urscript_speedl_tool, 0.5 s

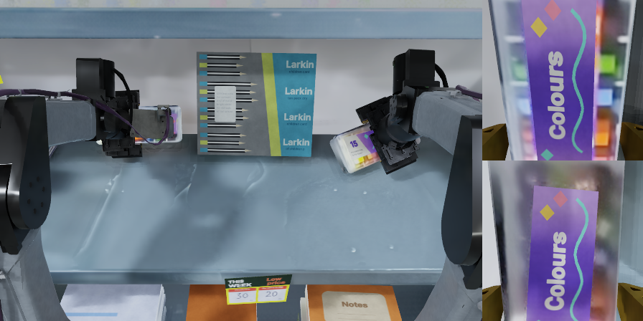R 262 451 676, 2 69 72, 40 66 -64, 74. L -214 459 740, 14 55 83, 4 83 -56, 74. Camera 510, 0 60 80, 100 0 0

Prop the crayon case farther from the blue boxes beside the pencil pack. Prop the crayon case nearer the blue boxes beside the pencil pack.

speedl(in_tool([-0.009, -0.014, 0.064, 0.16, 0.17, 0.56]), a=5) # right
rq_move(165) # right
speedl(in_tool([0.000, -0.001, 0.000, 0.00, 0.00, 0.00]), a=5) # left
rq_move(164) # left
